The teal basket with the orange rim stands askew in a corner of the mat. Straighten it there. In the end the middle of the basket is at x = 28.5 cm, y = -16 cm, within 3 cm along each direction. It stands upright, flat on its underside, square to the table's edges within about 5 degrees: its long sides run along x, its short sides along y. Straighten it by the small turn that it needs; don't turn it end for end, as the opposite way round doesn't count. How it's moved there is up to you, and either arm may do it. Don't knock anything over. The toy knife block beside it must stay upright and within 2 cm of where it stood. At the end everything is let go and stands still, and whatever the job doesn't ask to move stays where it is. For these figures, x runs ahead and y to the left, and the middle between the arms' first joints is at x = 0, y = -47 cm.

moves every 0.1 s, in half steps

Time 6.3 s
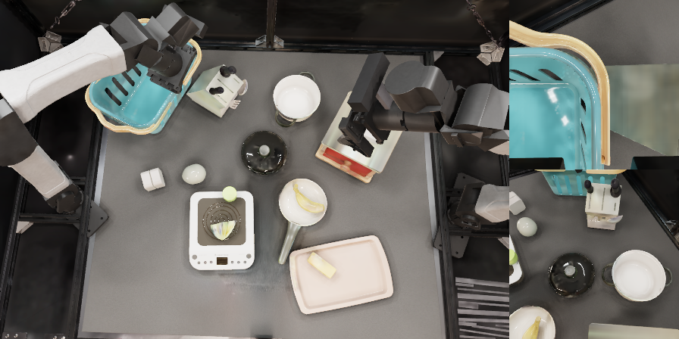C575 R548681320435570530543501590073 L458709352514595529588501452010

L500498500500500500489
L499498501501500501490
L499498501501500501490
L497498506501492501490
L498498511500486500490
L495498520500474500490
L493498529500464500490
L486498536500454500490
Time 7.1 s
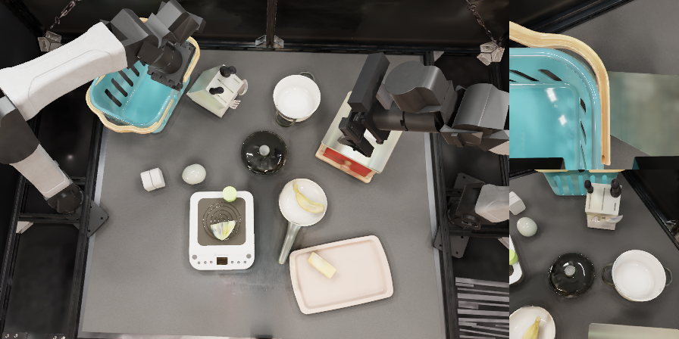C575 R548681320435570530543501590073 L458709355513595530591501459010

L483498536501452501490
L483500525500458503490
L482500519499464504490
L482500516499466504490
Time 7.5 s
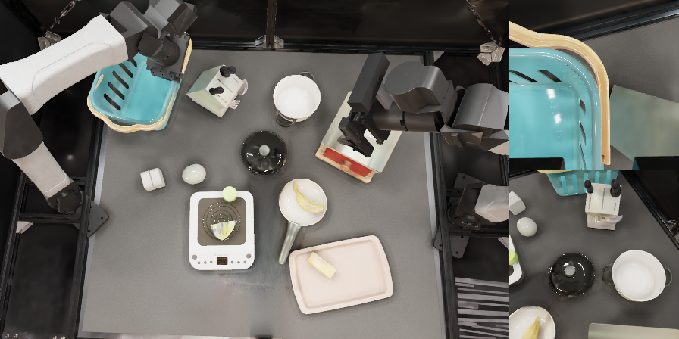C575 R548681320435570530543501590073 L457709358509594532596500473010

L481500518497466503490
L481500515497470503490
L481500515497472506490
L479500514497472506490
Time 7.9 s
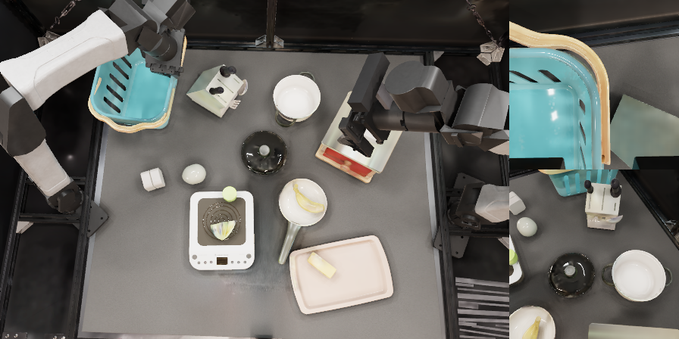C575 R548681320435570530543501590073 L456709361506594533599499485010

L481500509497474506490
L480500506497480506490
L482500502497484506490
L484500499497488506490
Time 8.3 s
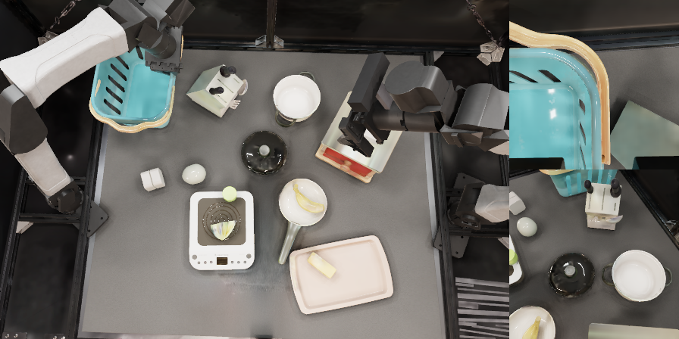C575 R548681320435570530543501590073 L456709363504594534600499491010

L486500498497490506490
L486500498497490506490
L486500498497492506490
L489500498497496506490
